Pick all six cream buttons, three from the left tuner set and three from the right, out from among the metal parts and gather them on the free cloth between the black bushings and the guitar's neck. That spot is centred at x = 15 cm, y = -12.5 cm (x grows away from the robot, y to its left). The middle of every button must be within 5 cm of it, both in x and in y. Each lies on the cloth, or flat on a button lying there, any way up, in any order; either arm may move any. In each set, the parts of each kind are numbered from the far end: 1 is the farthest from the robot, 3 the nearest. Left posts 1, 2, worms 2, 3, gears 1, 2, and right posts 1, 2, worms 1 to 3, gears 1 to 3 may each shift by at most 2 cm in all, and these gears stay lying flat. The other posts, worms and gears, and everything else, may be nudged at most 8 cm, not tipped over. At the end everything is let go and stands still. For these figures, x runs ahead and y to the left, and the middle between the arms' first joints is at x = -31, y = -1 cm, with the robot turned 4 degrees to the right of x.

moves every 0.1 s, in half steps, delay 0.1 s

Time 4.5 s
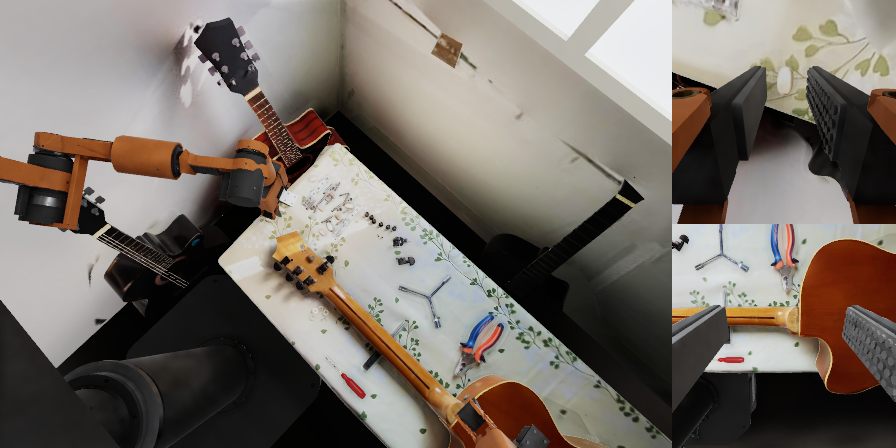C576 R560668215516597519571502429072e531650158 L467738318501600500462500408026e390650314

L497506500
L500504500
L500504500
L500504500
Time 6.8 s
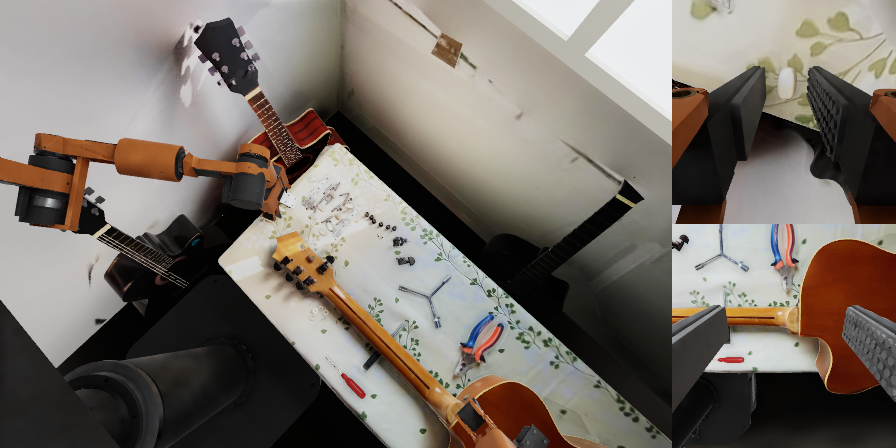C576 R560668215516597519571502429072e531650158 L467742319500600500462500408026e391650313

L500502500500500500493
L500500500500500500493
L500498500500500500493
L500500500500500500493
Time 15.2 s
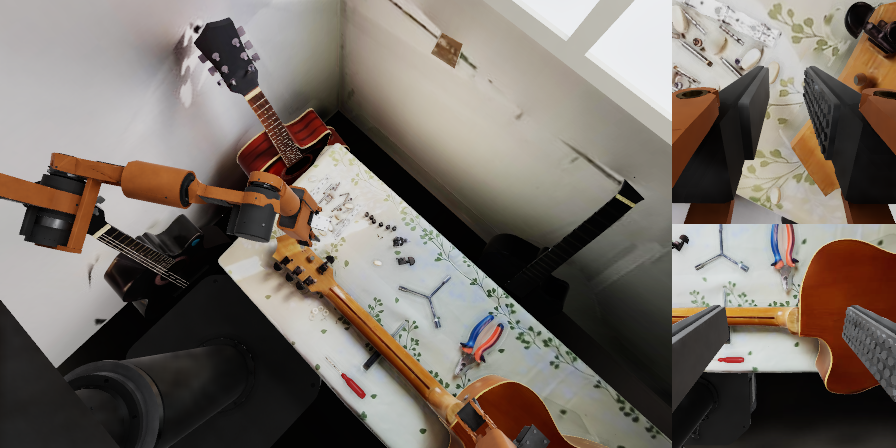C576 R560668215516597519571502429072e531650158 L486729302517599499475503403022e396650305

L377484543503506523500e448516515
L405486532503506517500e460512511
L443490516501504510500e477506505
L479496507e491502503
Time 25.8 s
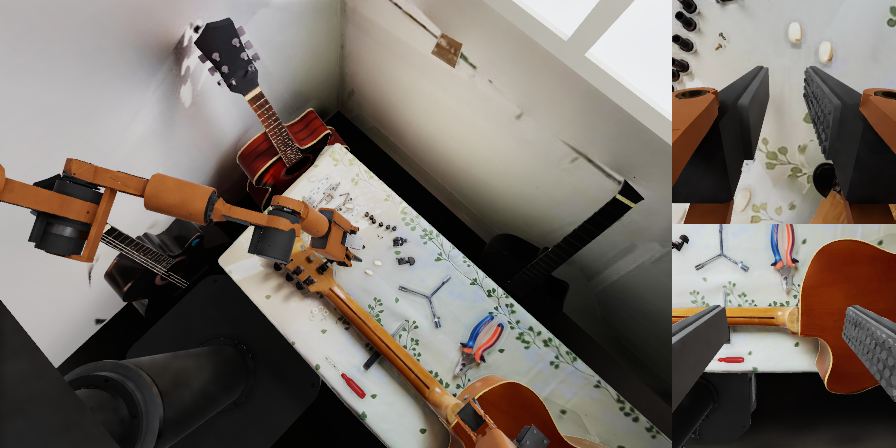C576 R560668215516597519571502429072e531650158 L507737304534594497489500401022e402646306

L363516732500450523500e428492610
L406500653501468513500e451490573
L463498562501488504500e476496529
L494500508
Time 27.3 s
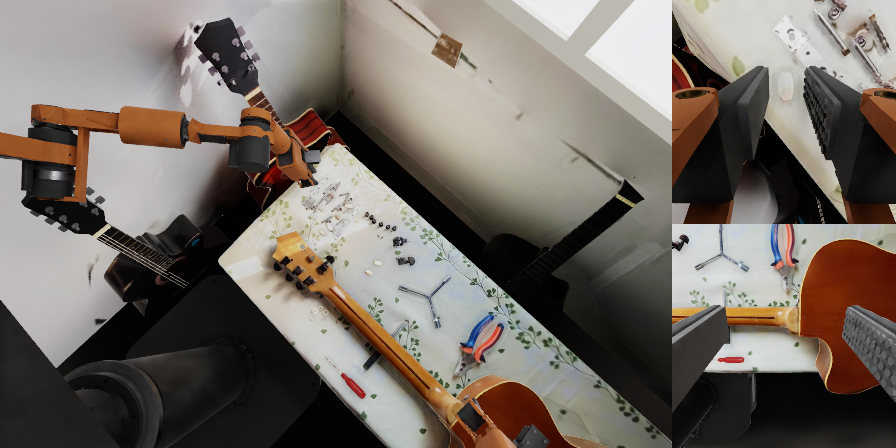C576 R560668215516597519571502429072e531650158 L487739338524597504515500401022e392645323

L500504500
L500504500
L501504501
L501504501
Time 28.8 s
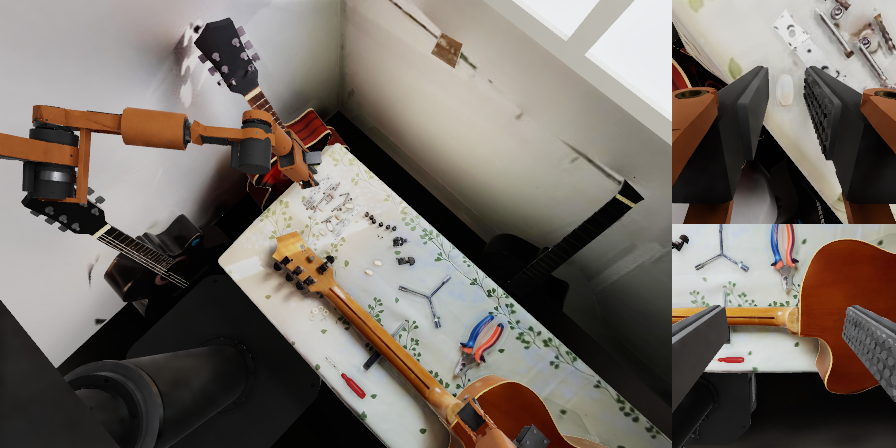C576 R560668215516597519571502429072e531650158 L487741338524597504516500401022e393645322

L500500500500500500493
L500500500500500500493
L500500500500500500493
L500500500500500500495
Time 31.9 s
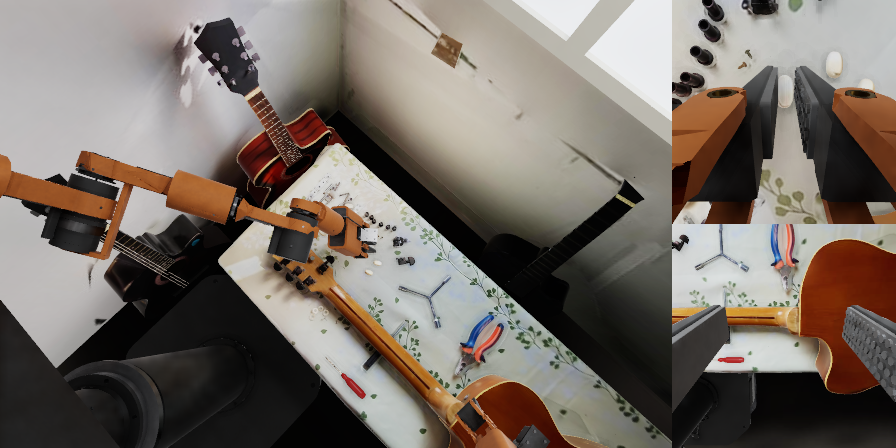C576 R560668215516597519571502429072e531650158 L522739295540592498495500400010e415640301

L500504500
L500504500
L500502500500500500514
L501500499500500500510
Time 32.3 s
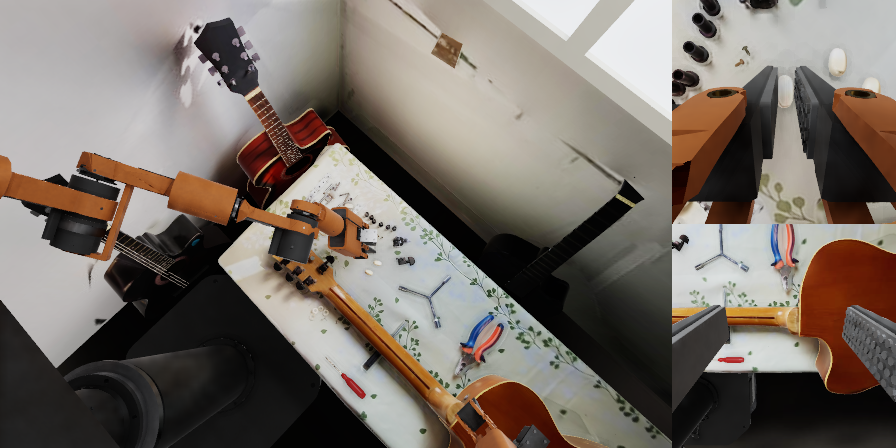C576 R560668215516597519571502429072e531650158 L522740295540592498495500400011e415639301

L500500500500502500506
hold
hold
hold
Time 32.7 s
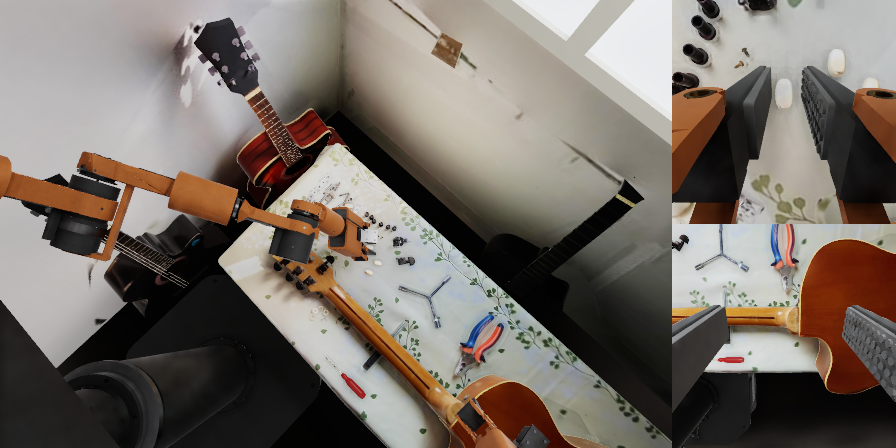C576 R560668215516597519571502429072e531650158 L522740295540592498494500400019e415639301

L500492500
L501482499
L500466500500500500507
L499452501500500500507
L499472501500500500505
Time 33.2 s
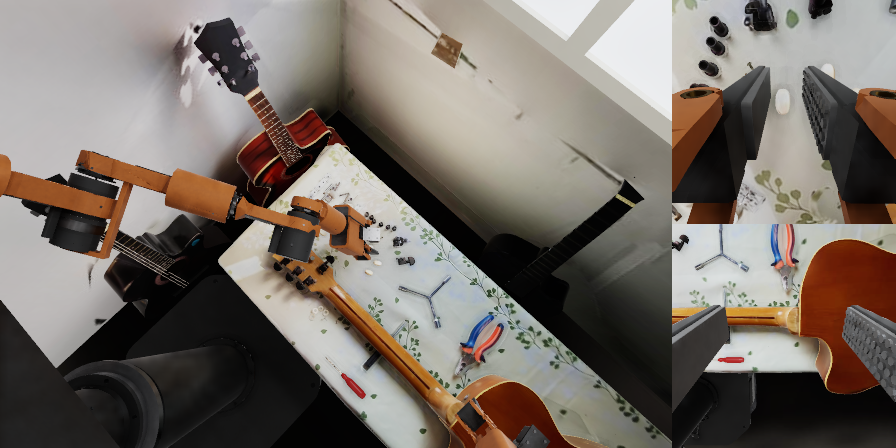C576 R560668215516597519571502429072e531650158 L523734294541591497494500400022e414640301

L499496501
hold
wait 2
L482508507500498506500e500500503
L438526522500492525500e506494509
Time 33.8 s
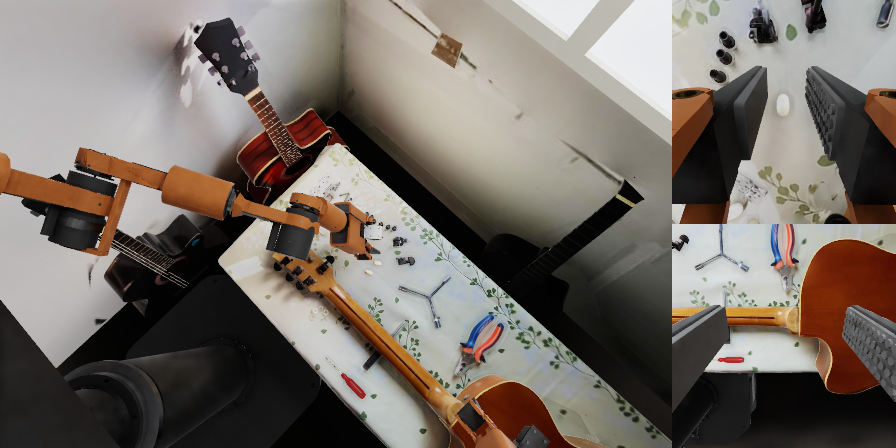C576 R560668215516597519571502429072e531650158 L523731295540591497494500400024e414640303

L391536537500484542500e513486513
L369528541501482550500e513484516
L375516535501486547500e514484514
L418502522500492531500e510488510
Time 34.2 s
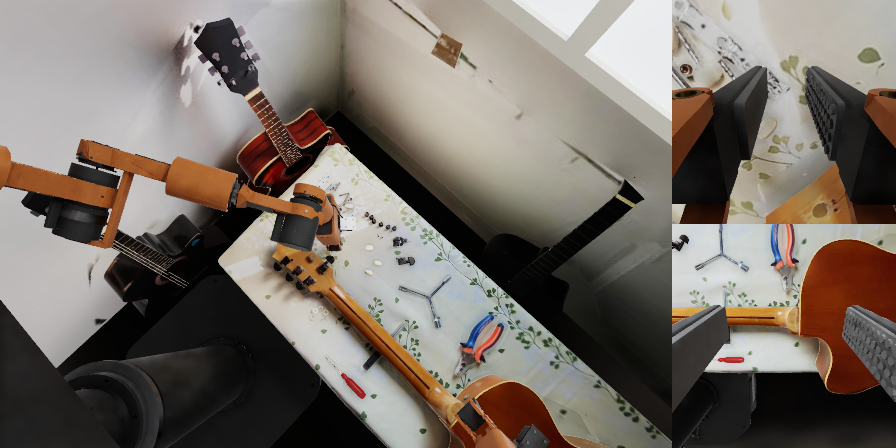C576 R560668215516597519571502429072e531650158 L499738301510599500505500400024e415638305

L470498507500496511500e504494504
hold
hold
hold
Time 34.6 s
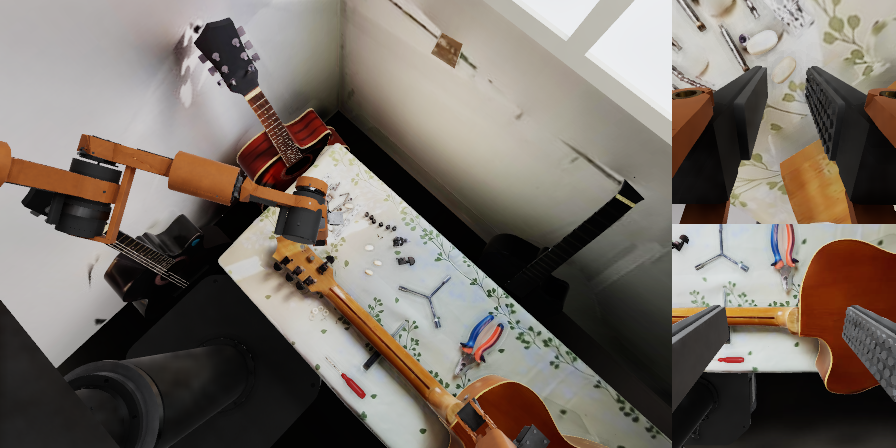C576 R560668215516597519571502429072e531650158 L492738303500600500508500400024e416637306

hold
L503502500
L503504500
L503502500
L503502500
L503502500
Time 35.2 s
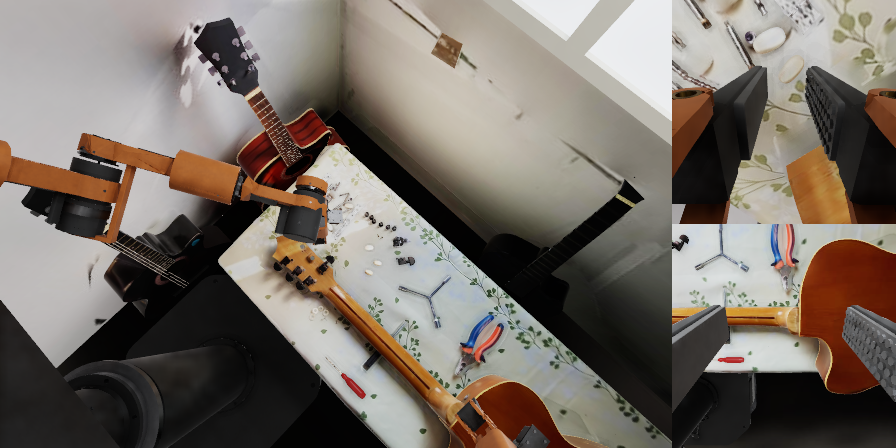C576 R560668215516597519571502429072e531650158 L491739305500600501509501400024e417636306

L503504500
L501504501
L500504500
hold
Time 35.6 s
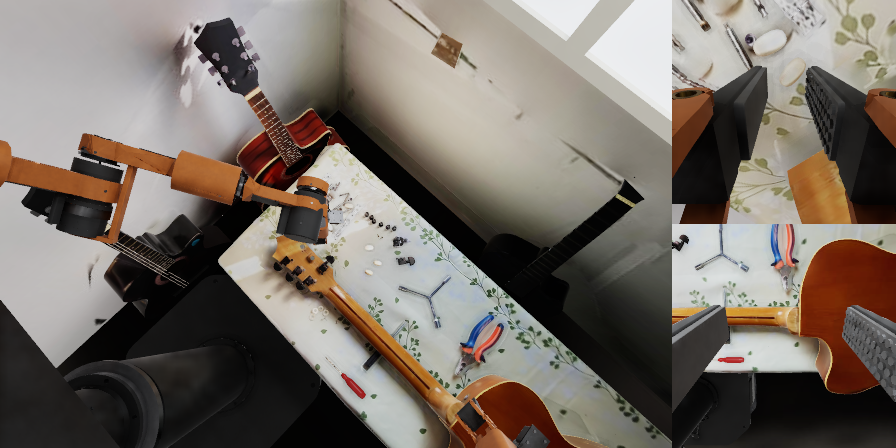C576 R560668215516597519571502429072e531650158 L491740305500600501509501400024e417636306

L501504499
L501504499
L500504500
hold
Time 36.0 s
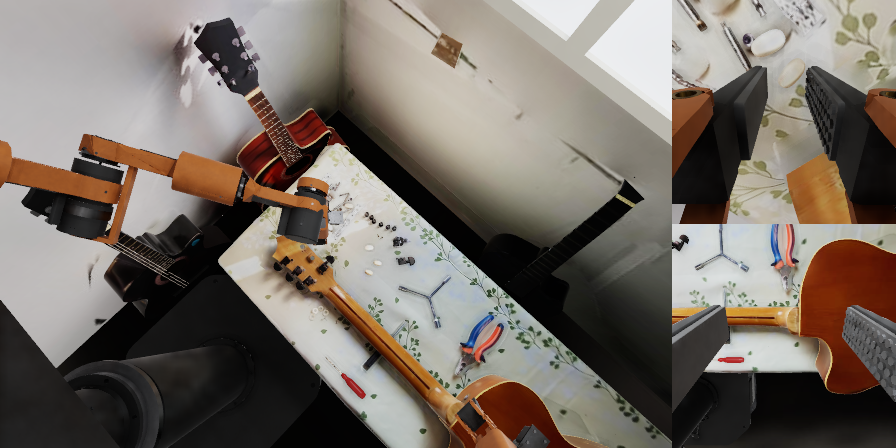C576 R560668215516597519571502429072e531650158 L492741305500600501509501400024e418636306

hold
hold
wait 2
L500500500500500500495
L500500500500500500495
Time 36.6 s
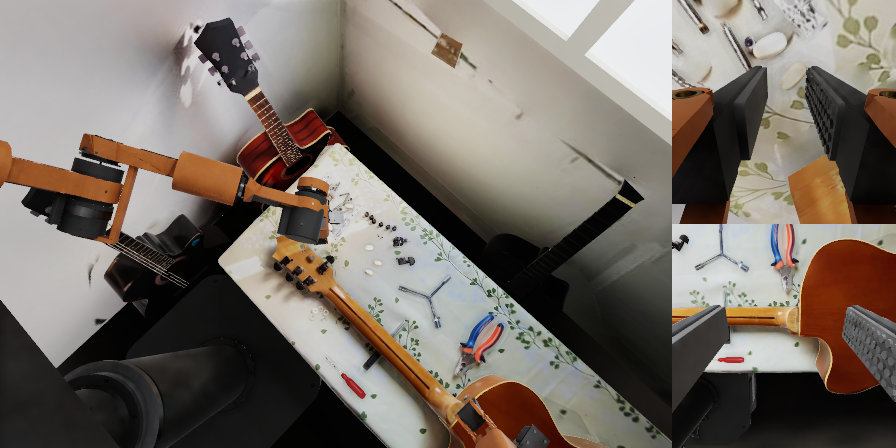C576 R560668215516597519571502429072e531650158 L492741305500600501509501400024e418635306

L500500500500500500495
L500500500500500500495
L500500500500500500495
L500500500500500500495
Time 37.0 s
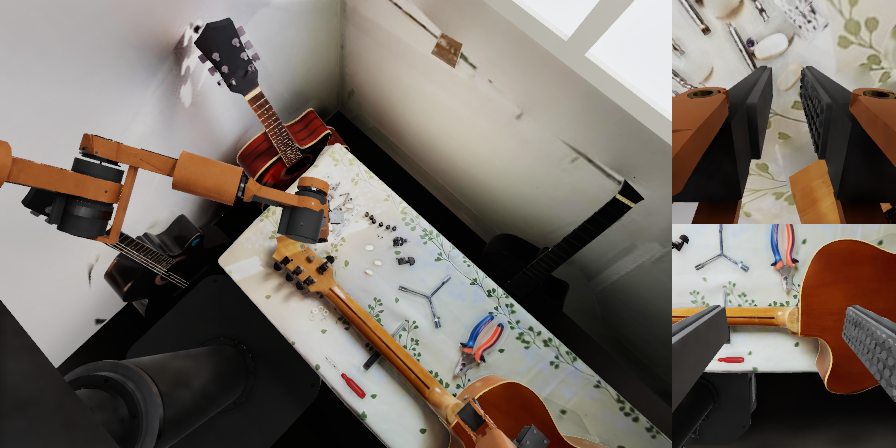C576 R560668215516597519571502429072e531650158 L492741305500600501508501400017e418635306

L500500500500500500495
L500500500500500500495
L500500500500500500495
L500492500500500500508
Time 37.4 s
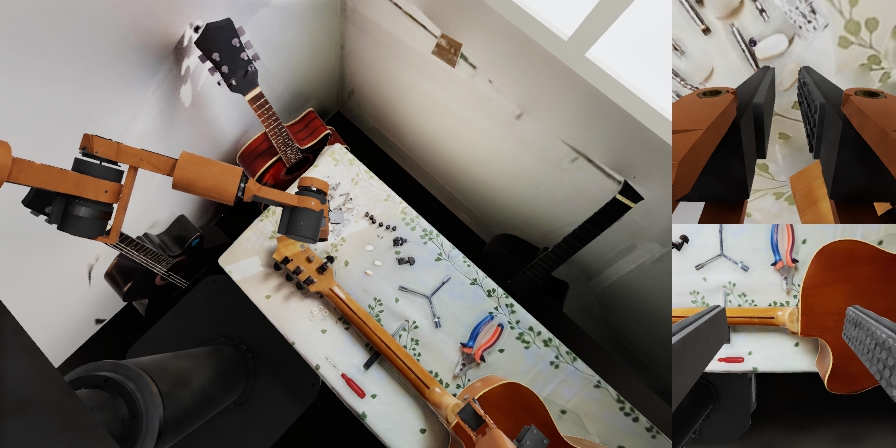C576 R560668215516597519571502429072e531650158 L492741305500600501508501400014e418636306

L500482500
L497466500
L500452500
L499472501
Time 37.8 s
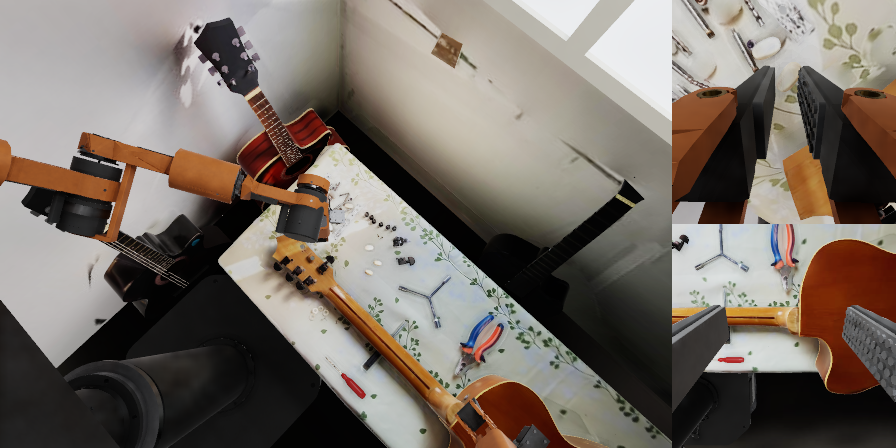C576 R560668215516597519571502429072e531650158 L492735304500600501508500400014e417636307

L499494501
hold
hold
hold
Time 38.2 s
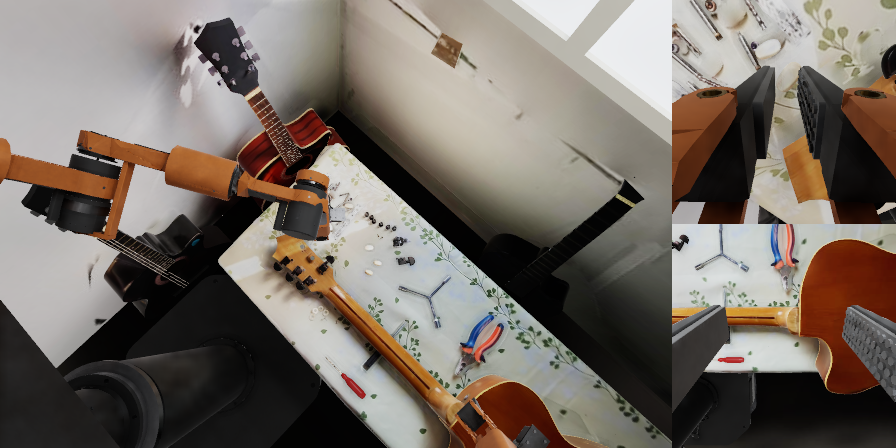C576 R560668215516597519571502429072e531650158 L493733304501600500508500400014e416637307

L507502496500504497500e500502497
L524510485499518490500e497506491
L547516471499534482500e495512483
L563516461500544475500e490516476
L568512453503550472500e488518473
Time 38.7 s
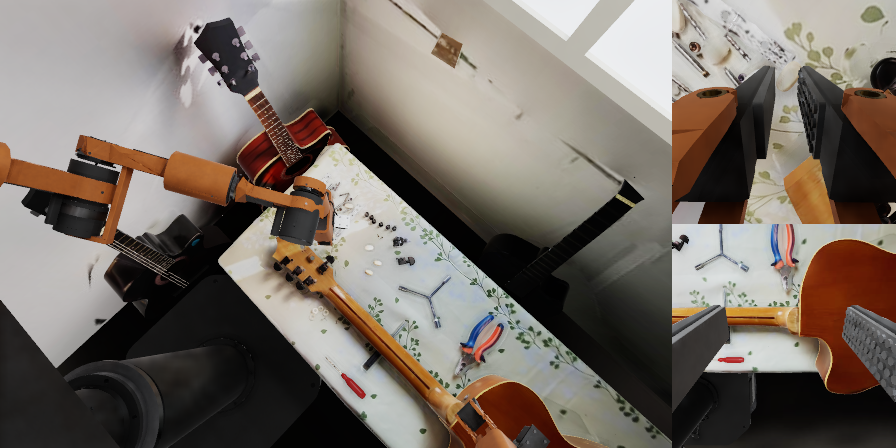C576 R560668215516597519571502429072e531650158 L499736301510599499489501401014e415638306

L568508450505550470500e488518473
L561504451506544472500e488516476
L547500459506534477500e490512479
L529498475504522487500e494506486
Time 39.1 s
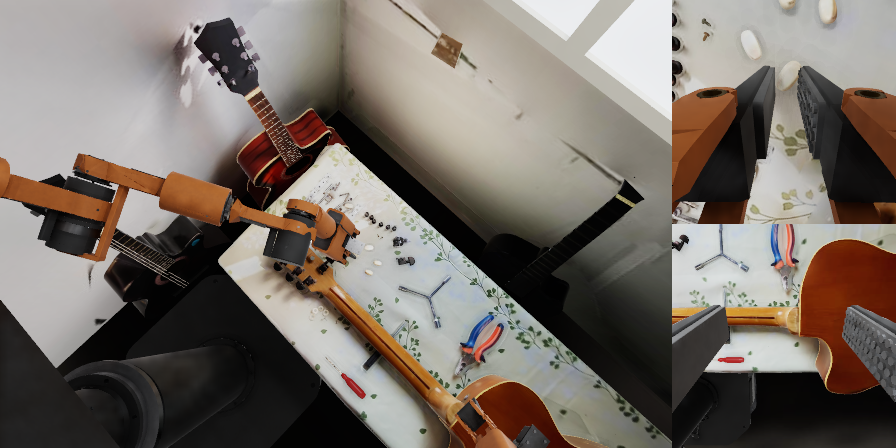C576 R560668215516597519571502429072e531650158 L513737291530595496456510411014e412642300

L510500490501508496500e499502496
hold
hold
hold
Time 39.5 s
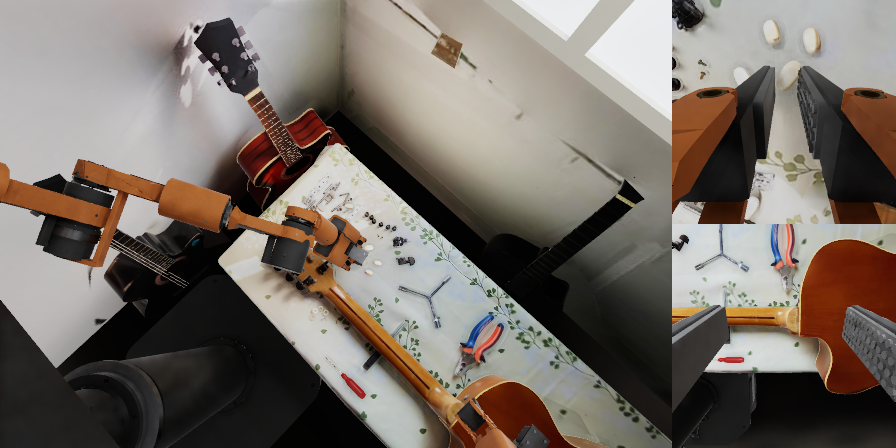C576 R560668215516597519571502429072e531650158 L515737288534594495450513414014e412642299

hold
L500510500
L501520501
L500514500
L501506499
L500502500500500500514
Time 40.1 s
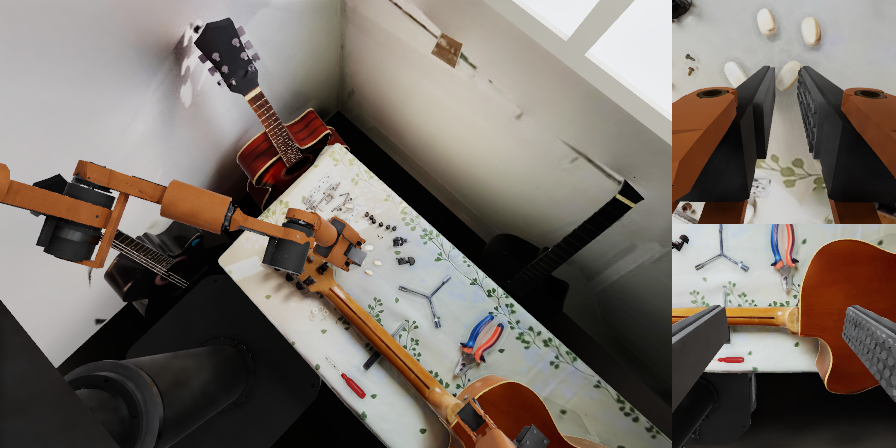C576 R560668215516597519571502429072e531650158 L515740288533594495450513414014e413642298

L500500500500500500510
L500500500500500500506
hold
hold
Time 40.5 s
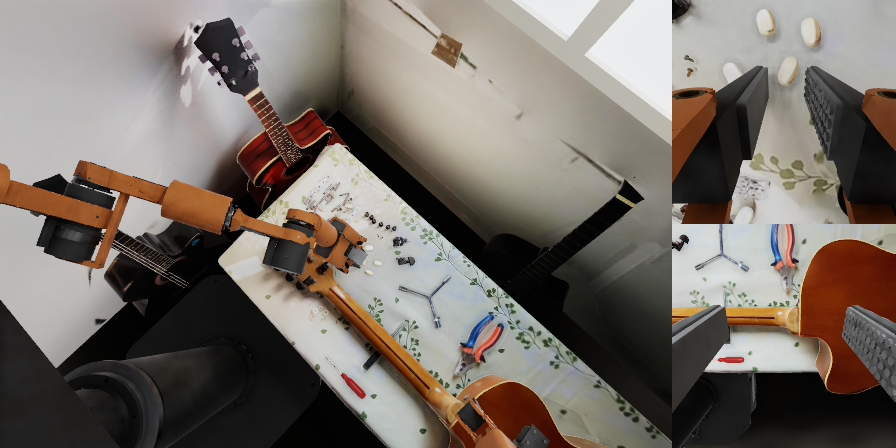C576 R560668215516597519571502429072e531650158 L515740288533594495450513414023e413642298

hold
L500492500
L500482500
L500448500
L499416499
L499448501
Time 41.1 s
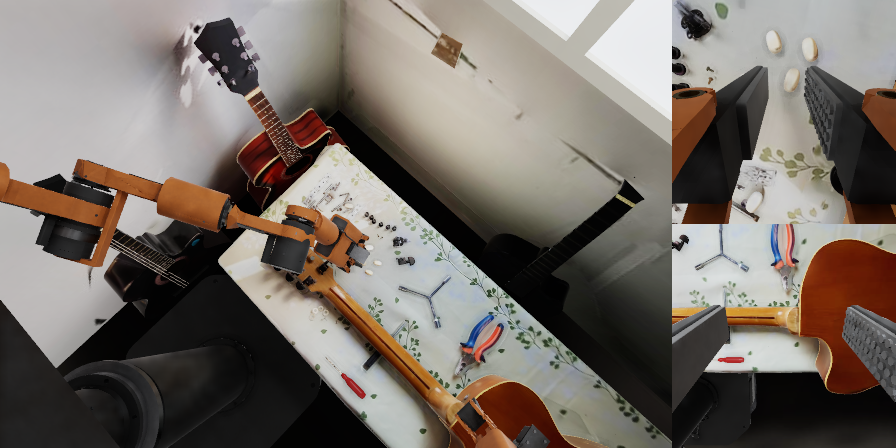C576 R560668215516597519571502429072e531650158 L516729287534594495450513414023e412642299

L499490501
hold
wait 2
L499504501e499500501
L490512504500506503500e497500508
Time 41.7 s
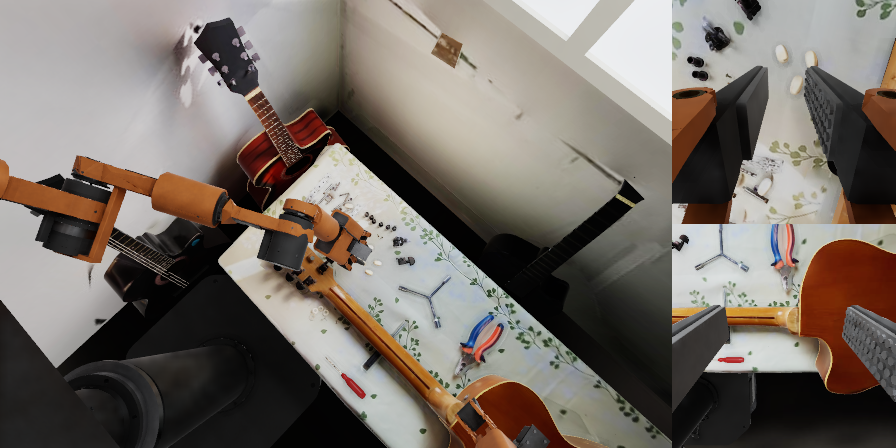C576 R560668215516597519571502429072e531650158 L516726288534594495450513414023e411642301

L479520510497514506500e497498517
L470526518493518507500e495496527
L466528522493520507500e495494535
L463528525491524506500e494490540
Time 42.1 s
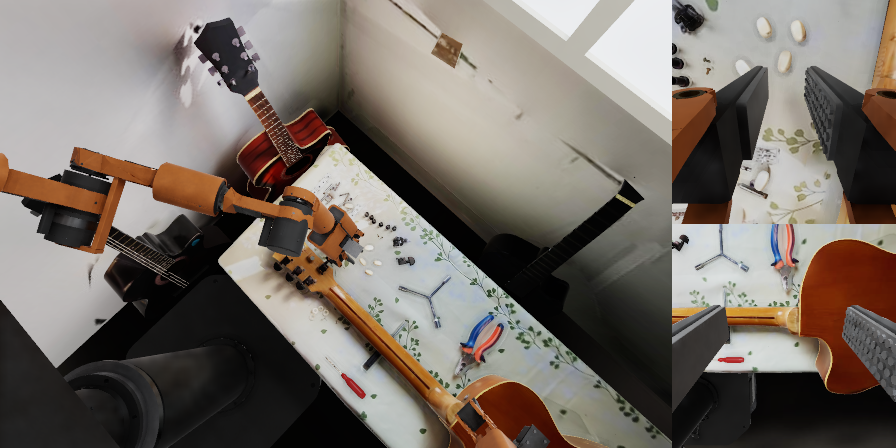C576 R560668215516597519571502429072e531650158 L511732289529595488440508421023e410642305

L460524528489526506500e494488542
L461518532487524504500e494486545
L469510534486522500500e492484547
L473504535486520497500e490484547
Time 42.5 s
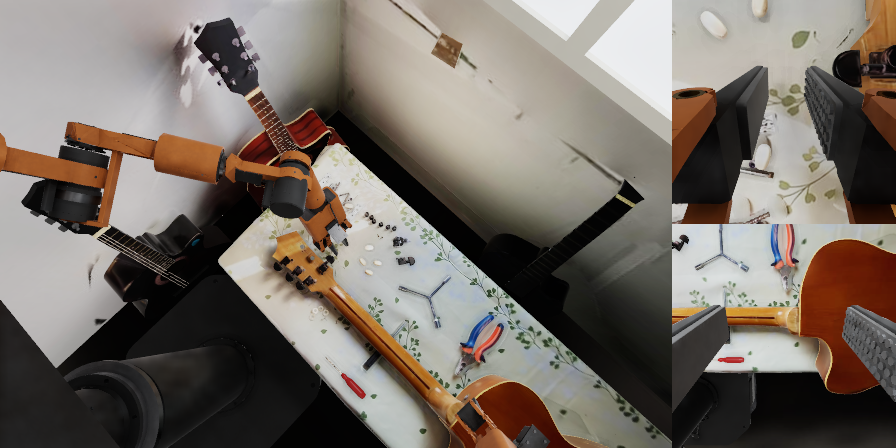C576 R560668215516597519571502429072e531650158 L502736295522594475424500435023e409639314

L480498537487518493500e490484544
L487492535489514491500e490484541
L490490532489512491500e493484535
L495488527492510491500e495486527
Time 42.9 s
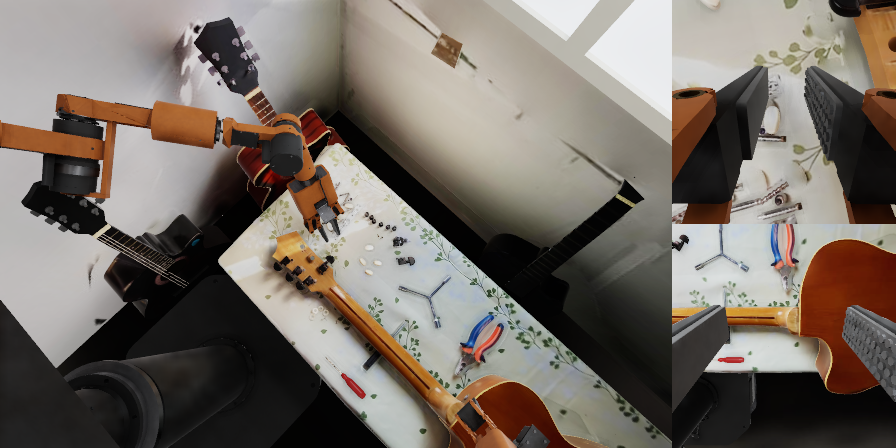C576 R560668215516597519571502429072e531650158 L498736302523590463416499446023e407636323

L500490523494504494500e496490521
L501494513496502496500e498494513
L501496504e499498504
hold
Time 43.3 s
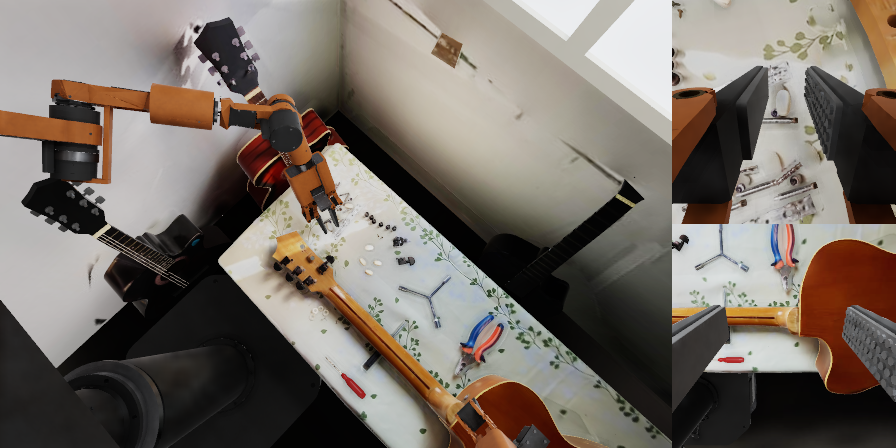C576 R560668215516597519571502429072e531650158 L498734306525587458414500449023e406634327

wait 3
L500502500
L499504501
L500504500
L500506500
L500506500
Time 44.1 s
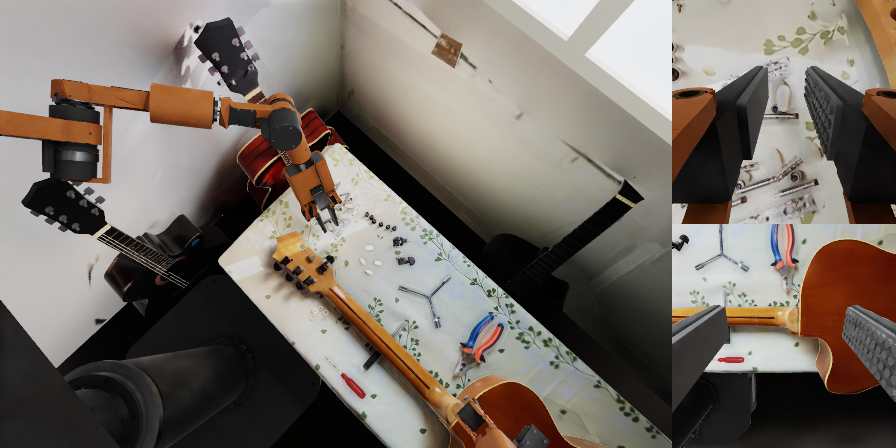C576 R560668215516597519571502429072e531650158 L497735307525587458414500449023e406634327

L500504500
L500504500
L501504499
L500506500
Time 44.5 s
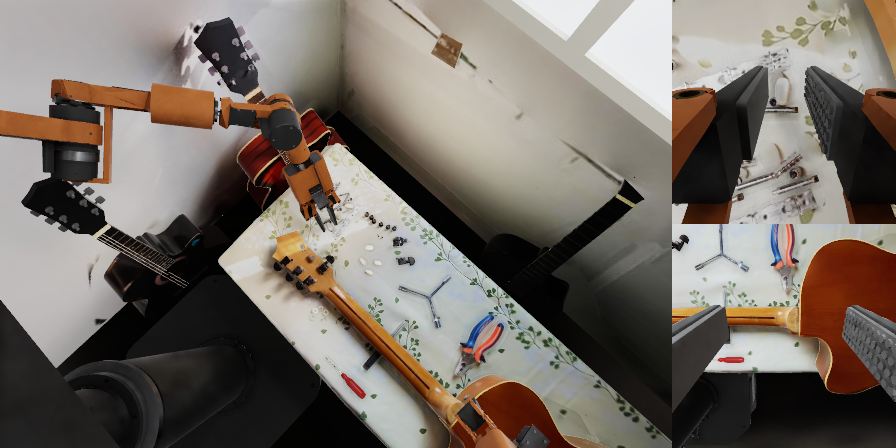C576 R560668215516597519571502429072e531650158 L497737308525588459414500449023e406634327

L500506500
L500504500
L501504501
L500504500
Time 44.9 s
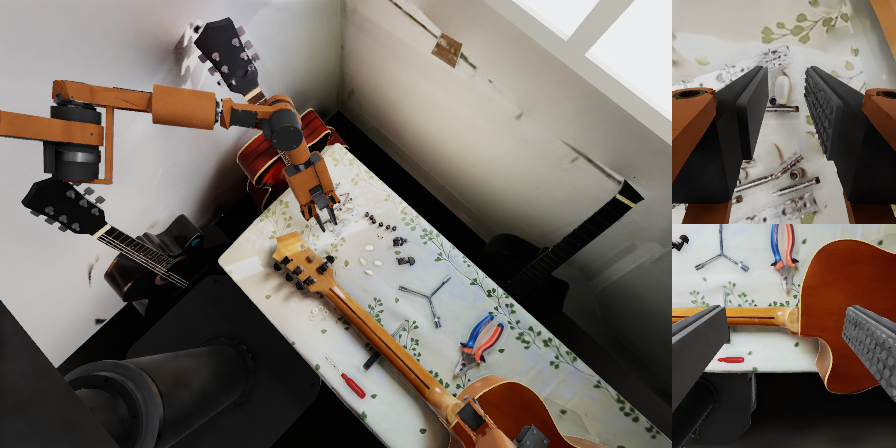C576 R560668215516597519571502429072e531650158 L497738308525588459414500449023e407634326

L501504499
hold
L500504500
L500504500
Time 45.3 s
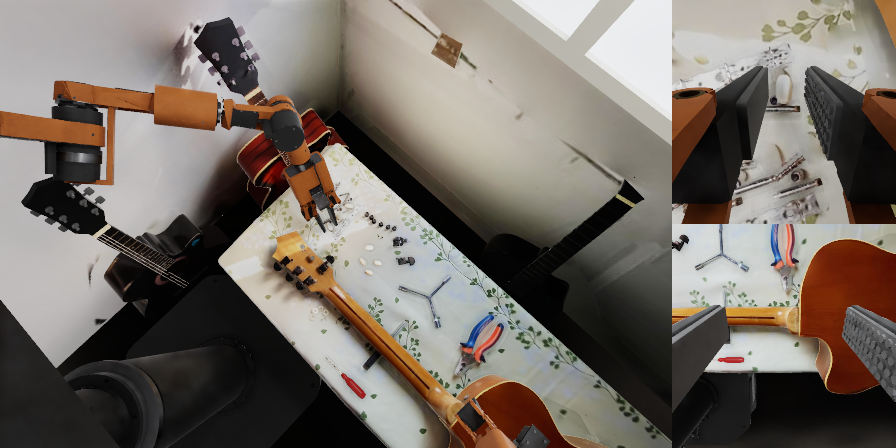C576 R560668215516597519571502429072e531650158 L497738308525588459414500449023e408634326

L500504500
L500504500
L500504500
L501504499
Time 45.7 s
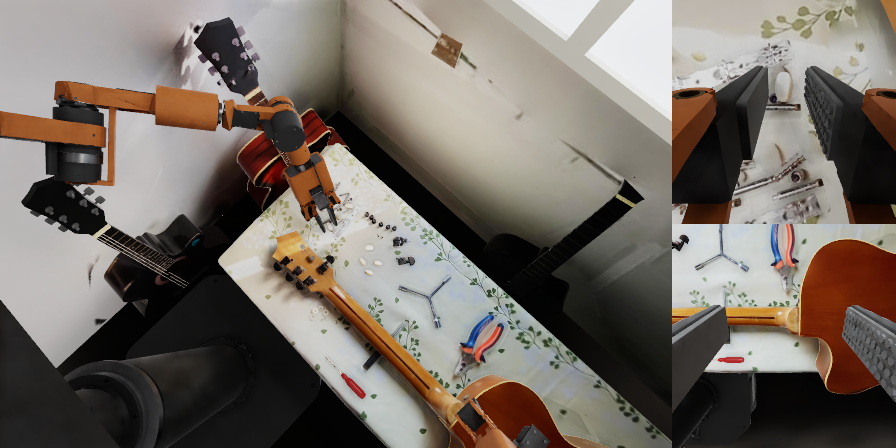C576 R560668215516597519571502429072e531650158 L497739308525588459414500449023e408633326

L501504499
L499504499
L500506500
L500506500
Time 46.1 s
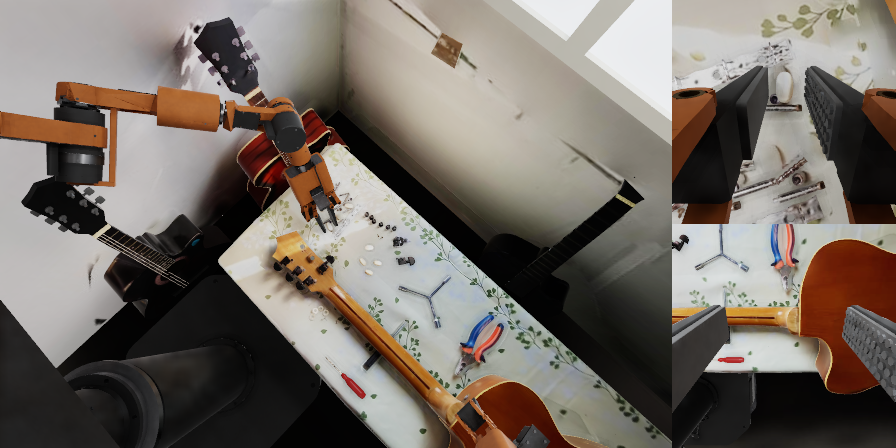C576 R560668215516597519571502429072e531650158 L497740308525588459414500449023e409633325

L500504497
L501504499
L500500500
L500500500
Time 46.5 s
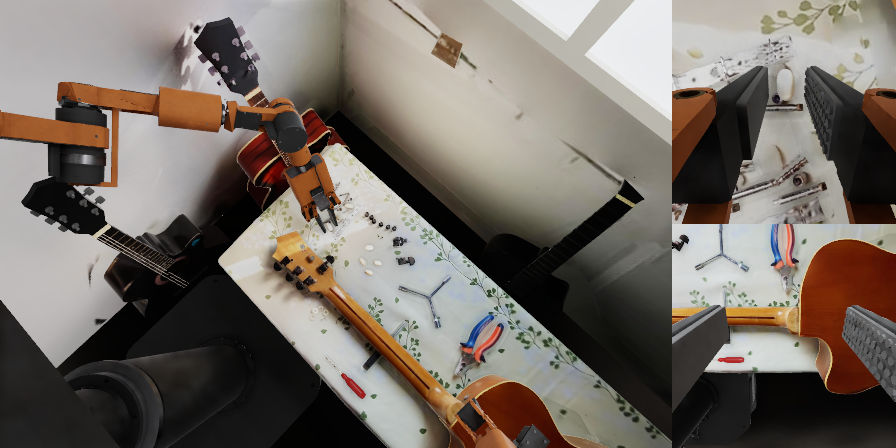C576 R560668215516597519571502429072e531650158 L497741308525588459414500449023e410633325

hold
hold
L500500500500500500495
L500500500500500500495
L500502500500500500495
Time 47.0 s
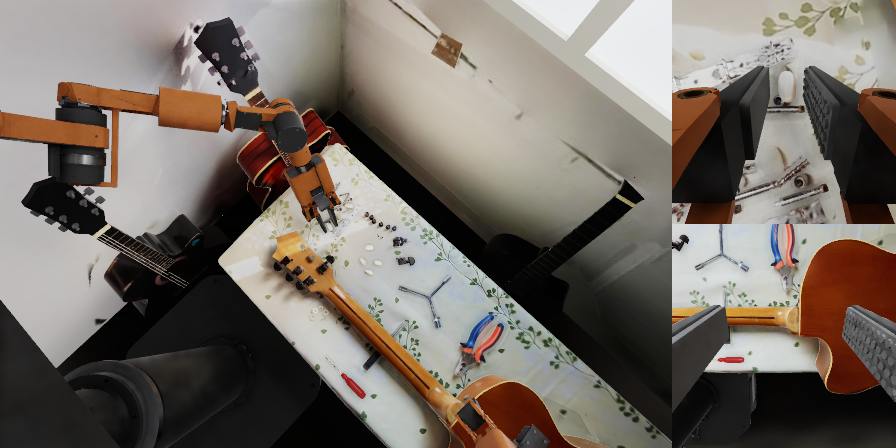C576 R560668215516597519571502429072e531650158 L497741308525588459414500449020e410633325

L500500500500500500495
L500500500500500500495
L500502500500500500495
L500500500500500500495
